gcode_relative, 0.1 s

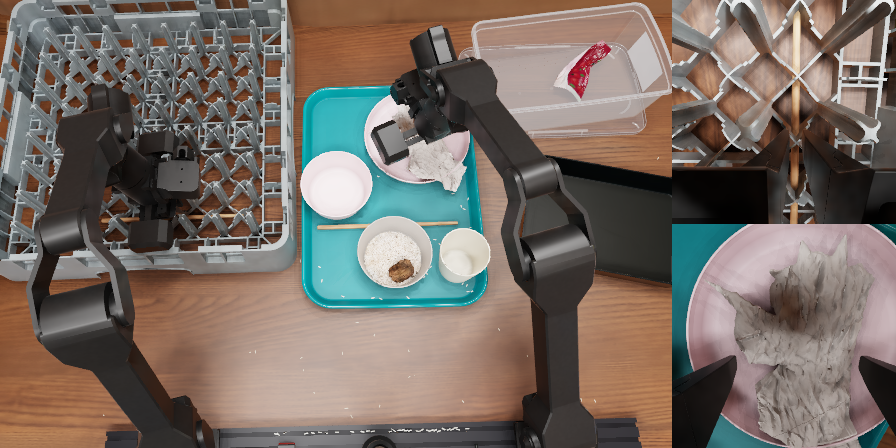R 492 -109 53, 22 10 -97, 41 -91 -1, 85. L 372 296 66, 0 -19 -98, -100 -1 0, 9. Camera 35 31 911, 34 1 -94, -2 -100 -2

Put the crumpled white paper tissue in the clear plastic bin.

T1 G91 G1 X0.7 Y0.0 Z-8.9 A0.0 B0.0 C0.0 S86.0
T2 G91 G1 X-0.8 Y-6.0 Z16.3 A-0.4 B-0.6 C0.3 S34.4
